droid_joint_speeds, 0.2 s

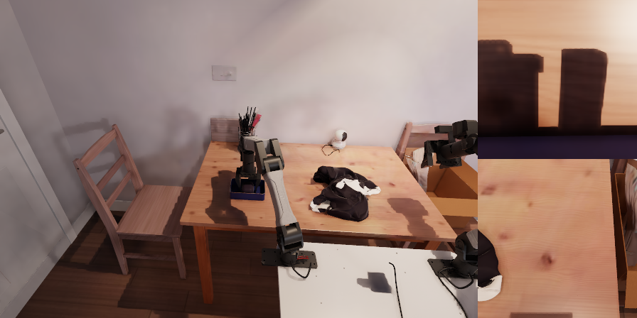R joints 1 73 71 -42 -1 -1, 335 -299 232, 72 2 -69, 3 -100 0, 74. L joints 22 140 118 -72 -1 21, 378 472 18, -8 -2 -100, 0 -100 2, 73. Camera -601 446 852, 83 6 -55, 7 -100 0

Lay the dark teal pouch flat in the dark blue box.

[0.00, 0.00, 0.00, 0.00, 0.00, 0.00, 0.00, 0.02, -0.22, 0.04, -0.13, 0.06, 0.03, 0.02]
